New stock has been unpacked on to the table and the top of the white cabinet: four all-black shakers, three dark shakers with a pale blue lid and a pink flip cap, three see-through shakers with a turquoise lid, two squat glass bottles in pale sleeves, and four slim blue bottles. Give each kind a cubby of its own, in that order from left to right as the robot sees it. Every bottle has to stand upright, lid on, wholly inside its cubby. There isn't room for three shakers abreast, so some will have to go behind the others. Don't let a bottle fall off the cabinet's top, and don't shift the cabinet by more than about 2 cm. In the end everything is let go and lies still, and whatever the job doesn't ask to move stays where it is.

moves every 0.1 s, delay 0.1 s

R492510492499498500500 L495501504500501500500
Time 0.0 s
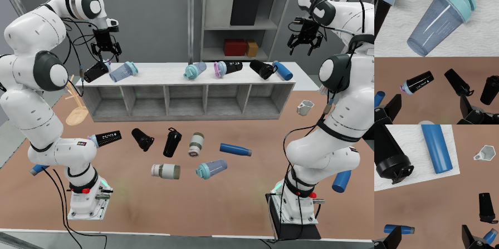C545 R654610487502600497599498485089e640573376 L392618486499600496600501501088e377572375

R483519484498496500500 L491501507500503500500
R475527477498494499500 L487502511501504500500
R478522478499494499500 L488501510501504500500
R477523474501492498500 L487500513501504501500
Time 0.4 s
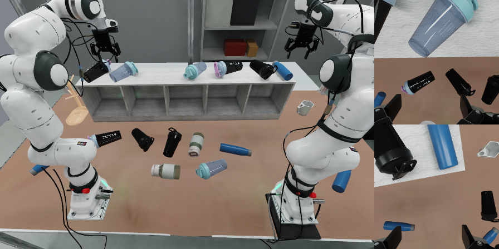C545 R650615485501600494599498488089e639573374 L390619487500600495600500499088e376572376

R478524472502490497500 L487500514501504501500
R477528469503487496500 L485499517502505502500
R482524472502489496500 L486498516502504502500
R482526471503488496500 L485498517502505503500
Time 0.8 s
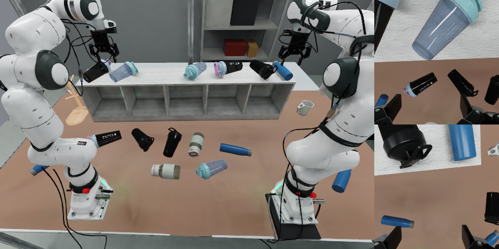C545 R643623480503600494600497497089e638571367 L387620489500600495600500497088e376573377

R482528472503486496500 L484498518501505503500
R480532471504484495500 L483498519501505503500
R485526475503487495500 L485498517501505503500
R484527474504487495500 L484498517501505503500
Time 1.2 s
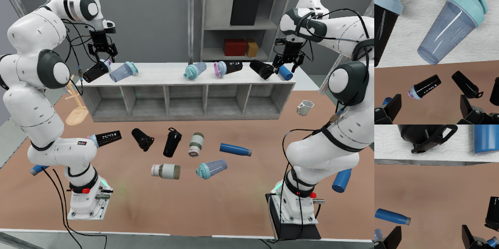C545 R636631474505600495599495510089e636570358 L384621492498600495600502494088e375573379

R484528474504485496500 L484498517501505503500
R481531473504483496500 L483498518501506504500
R486525476504486496500 L485497516501505503500
R485526476504486496500 L485498517501505504500
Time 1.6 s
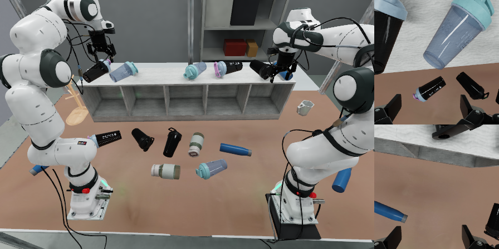C545 R630640468508600497597493523089e636570351 L380622495496600495599503490088e375574382

R484527476505485496500 L483498517501506504500
R482531474505483496500 L482499518501506504500
R486525478504486497500 L485498516501505503500
R486526477504485497500 L484498517501505503500
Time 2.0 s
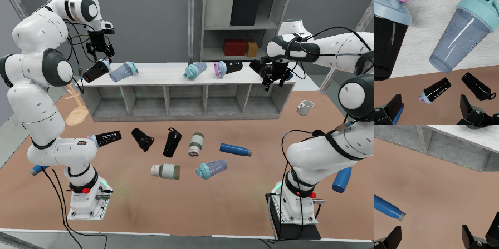C545 R623650463510599500593491536089e635570345 L377623498494600495599506486088e375575385

R486526477505484497500 L483498518501506504500
R483530476505483497500 L482498519501507504500
R487524479505486497500 L485498517501506504500
R486525478504486497500 L484498517501506504500
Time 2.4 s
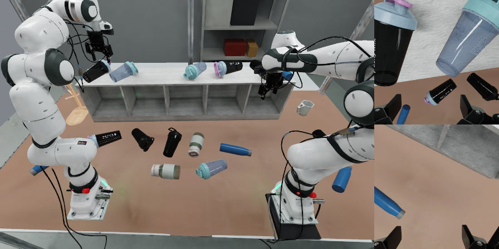C545 R617659457511599503586489549089e636571340 L373624500491600495598508482088e374576388

R485526477504485498500 L483498518501506504500
R483529476505483498500 L482498519501507504500
R487523480504486499500 L484497517502506504500
R486524478504486499500 L484498517501506504500
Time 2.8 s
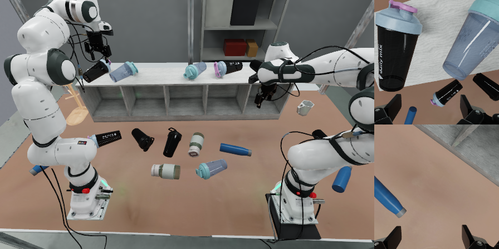C545 R612668452512599505578487561089e637572336 L369625503489599495597510477088e374577390

R485525478504485499500 L483498517501506504500
R481529476504483500500 L482498518501507504500
R485523479504486500500 L484497516501506504500
R484524478503487501500 L483497517501506504500
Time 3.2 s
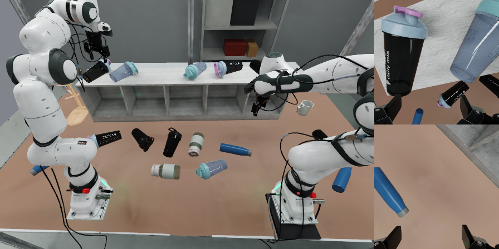C545 R606677446511599508569486571089e638572334 L366626506486599496595512473088e373579393

R483525477503486501500 L483497517501506504500
R480528475502485502500 L481497518501507504500
R483523478502488502500 L484497517501506504500
R481524477501488502500 L483498517500506503500
